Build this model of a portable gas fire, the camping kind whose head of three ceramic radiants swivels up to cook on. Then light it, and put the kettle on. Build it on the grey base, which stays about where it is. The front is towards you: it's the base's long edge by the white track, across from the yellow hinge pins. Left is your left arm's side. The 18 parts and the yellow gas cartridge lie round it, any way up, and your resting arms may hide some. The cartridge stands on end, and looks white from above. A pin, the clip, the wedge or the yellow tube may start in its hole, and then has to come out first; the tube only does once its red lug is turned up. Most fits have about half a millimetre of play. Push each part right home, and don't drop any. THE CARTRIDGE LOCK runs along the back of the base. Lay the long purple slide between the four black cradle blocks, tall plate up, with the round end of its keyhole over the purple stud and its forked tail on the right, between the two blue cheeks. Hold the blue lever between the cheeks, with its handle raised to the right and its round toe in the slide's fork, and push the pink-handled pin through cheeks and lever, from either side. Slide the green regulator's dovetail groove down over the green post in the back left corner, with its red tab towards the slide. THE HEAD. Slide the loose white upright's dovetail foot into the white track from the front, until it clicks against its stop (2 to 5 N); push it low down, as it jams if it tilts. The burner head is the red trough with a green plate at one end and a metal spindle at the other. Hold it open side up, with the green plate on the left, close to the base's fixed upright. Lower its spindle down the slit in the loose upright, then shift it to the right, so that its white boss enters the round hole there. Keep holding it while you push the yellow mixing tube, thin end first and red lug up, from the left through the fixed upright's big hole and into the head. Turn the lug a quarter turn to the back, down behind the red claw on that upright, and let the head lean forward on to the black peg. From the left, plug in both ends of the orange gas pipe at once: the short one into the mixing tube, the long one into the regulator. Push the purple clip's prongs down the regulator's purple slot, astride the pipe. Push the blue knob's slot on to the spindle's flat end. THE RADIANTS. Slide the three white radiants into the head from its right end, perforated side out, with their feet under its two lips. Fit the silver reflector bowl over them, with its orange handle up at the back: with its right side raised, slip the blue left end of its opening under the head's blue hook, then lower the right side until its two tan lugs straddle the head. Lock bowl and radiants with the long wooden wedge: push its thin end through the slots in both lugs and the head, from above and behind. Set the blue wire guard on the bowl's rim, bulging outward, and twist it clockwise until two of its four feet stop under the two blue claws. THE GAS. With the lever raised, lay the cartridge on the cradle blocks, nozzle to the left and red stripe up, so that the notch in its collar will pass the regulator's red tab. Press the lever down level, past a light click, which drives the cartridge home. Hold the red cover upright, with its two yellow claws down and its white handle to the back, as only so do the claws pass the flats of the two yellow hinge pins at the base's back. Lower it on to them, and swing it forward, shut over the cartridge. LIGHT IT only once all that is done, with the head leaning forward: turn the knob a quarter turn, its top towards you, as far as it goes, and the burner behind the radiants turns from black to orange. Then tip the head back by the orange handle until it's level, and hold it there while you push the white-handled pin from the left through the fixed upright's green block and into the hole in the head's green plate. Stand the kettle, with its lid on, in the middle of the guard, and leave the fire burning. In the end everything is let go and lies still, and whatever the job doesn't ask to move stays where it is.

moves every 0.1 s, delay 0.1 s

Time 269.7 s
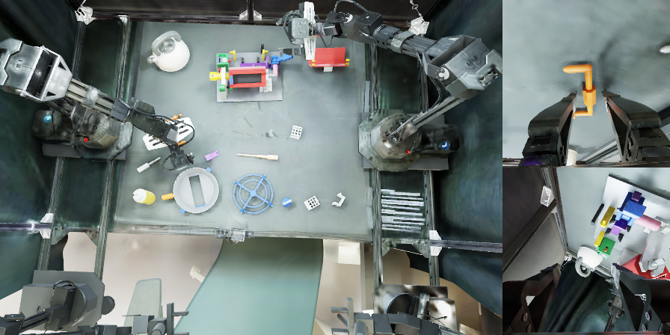C580 R520719390422558524507545411064 L436756326488597523410499457031

hold
L500501500500500500469
L500501500500500500469
L499500500500500500483
L499500500500500500486
L499500500500500500486
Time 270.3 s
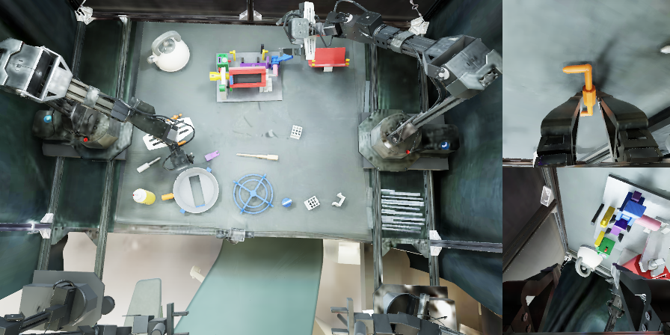C580 R520719390422558524507545411064 L436756326488597523410499457015

L500500500500500500486
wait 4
L500498501498501500490
L501496502497502499490
L503490509494504498490
L507486514491506497490
L510483524489506496490
L512482530487506496490
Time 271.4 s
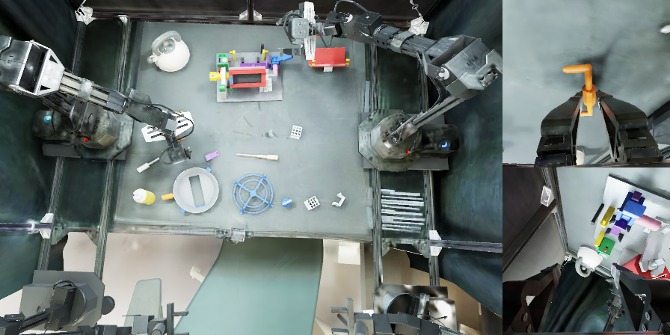C580 R520719390422558524507545411064 L437753330490598516407497464015

L511485523491504496490
L515486525492503496490
L519486528491506495490
L518487531491504495490
L518488533491503496490
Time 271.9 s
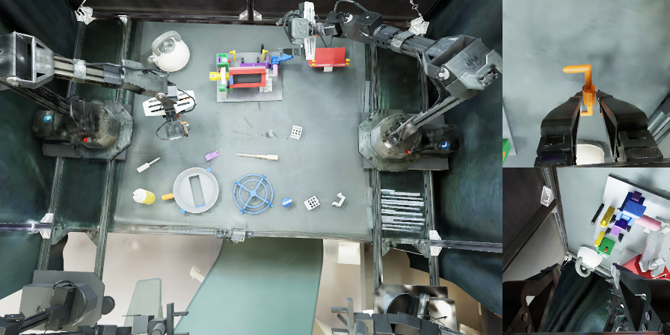C580 R520719390422558524507545411064 L440749342494600502404495474015

L518489534491504496490
L517490531492504496490
L517491534492504496490
L519491536491505496490
L517491532492504497490
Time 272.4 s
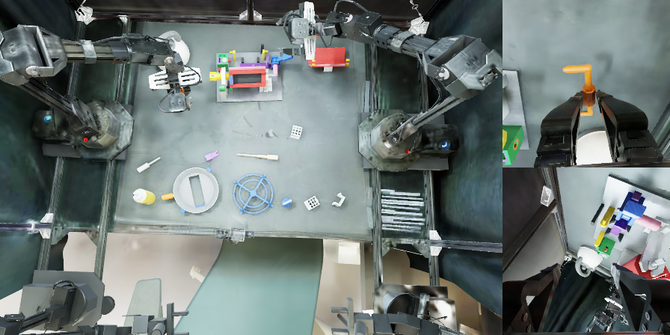C580 R520719390422558524507545411064 L445746356497599490402495482015

L517491531492504496490
L517492528491506496490
L515492526491505496490
L512492519494503496490
L512493515495503496490
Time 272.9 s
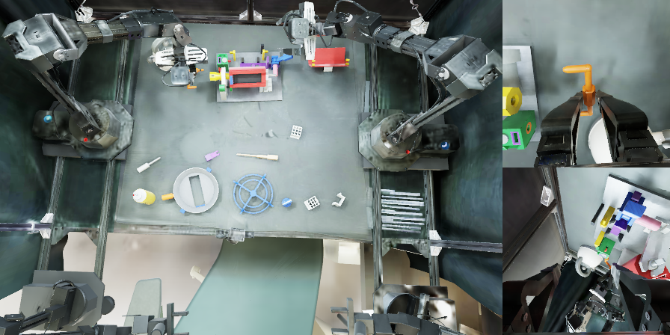C580 R520719390422558524507545411064 L450745368498597477401496490015

L513493513495504496490
L512493513495504497490
L510493512495503497490
L509493508497502497490
L510494507497502497490
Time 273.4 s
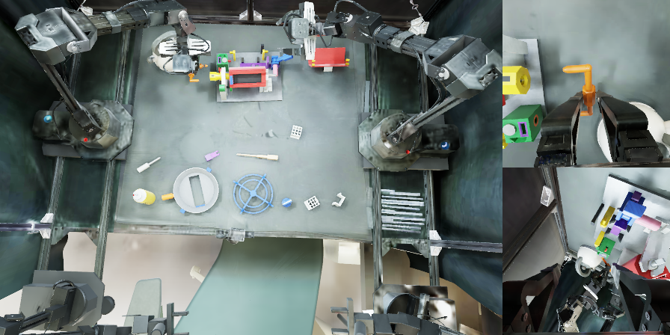C580 R520719390422558524507545411064 L452745373499595469400497495015

L512494506497503497490
L512494505497503497490
L511493504499502497490
L511493504
L509493503
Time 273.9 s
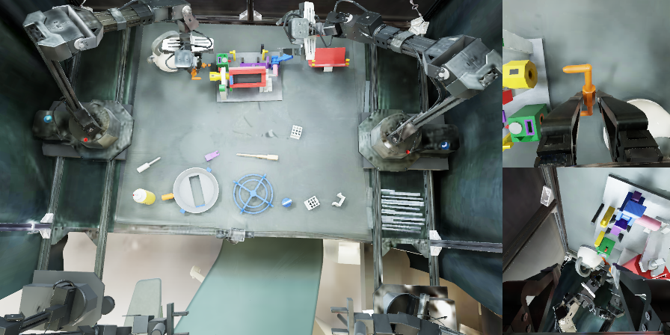C580 R520719390422558524507545411064 L454745374499594466400498498015

L508493503
L507493502
L507493502
L507494502
L507494502
L505495501
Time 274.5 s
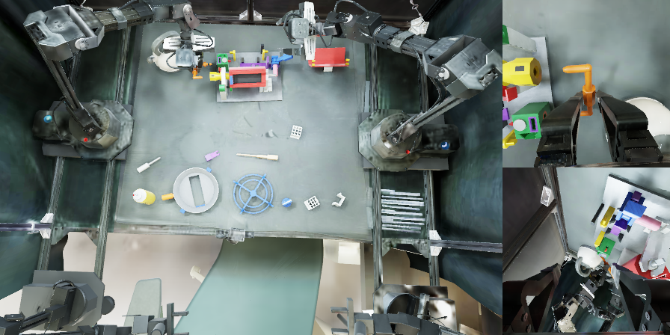C580 R520719390422558524507545411064 L455744374500594466400499498015

L503497500
L502498500
L502498500
hold
hold
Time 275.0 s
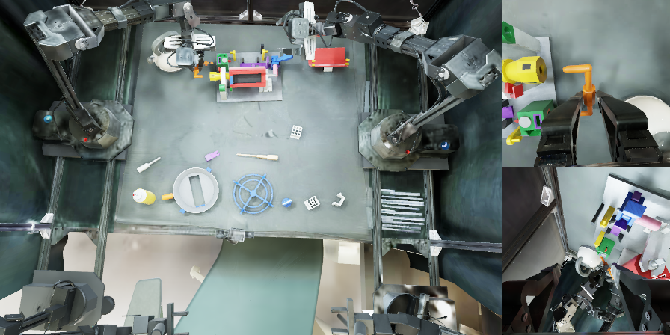C580 R520719390422558524507545411064 L456743375500594466400500498015

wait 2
L501500499
L502500499
L503500498
L504500498
L504500499
L503501500
L501502500
